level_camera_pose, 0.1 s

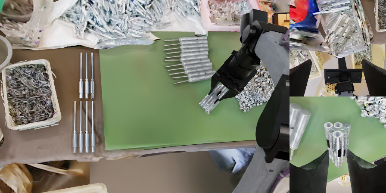R 344 831 389, 2 100 0, 74 -1 -67, 30. L -372 556 247, -2 89 45, 100 -1 8, 87. Camera 870, 15 91 40, 99 -17 0
R586708347502600500574499433030 L407639312498589545600499508087

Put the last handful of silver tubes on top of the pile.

R586700349502600503574500433043 L407639312498589546600498508087
